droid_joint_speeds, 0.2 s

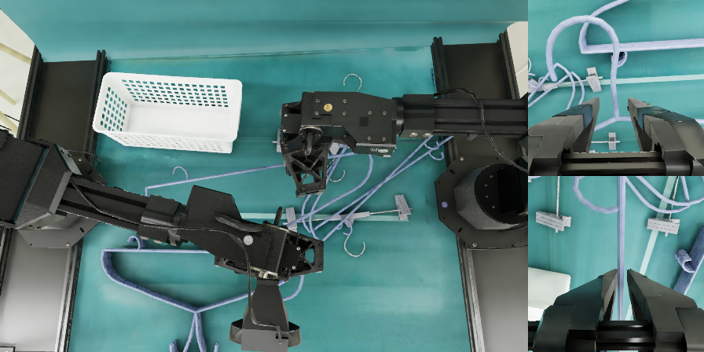R joints -5 12 -4 0 81 165, 42 -50 186, 0 0 -100, -99 -17 0, 3. L joints -15 25 -26 1 91 78, -121 3 209, 1 0 -100, 5 100 0, 23. Camera -144 5 799, 26 1 -97, 0 -100 -1

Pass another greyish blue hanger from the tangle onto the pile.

[0.00, 0.00, 0.00, 0.00, 0.00, 0.00, 1.00, 0.01, 0.01, 0.11, 0.00, -0.12, 0.01, 0.58]
